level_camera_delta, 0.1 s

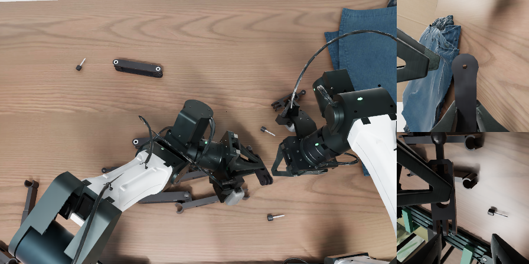R 154 746 186, -45 88 -17, 86 48 18, 39. L 105 777 202, 92 38 -12, -39 83 -39, 13. Camera 907, -2 94 34, 100 2 0

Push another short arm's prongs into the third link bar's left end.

R504499503503497500500 L469468514502488502487
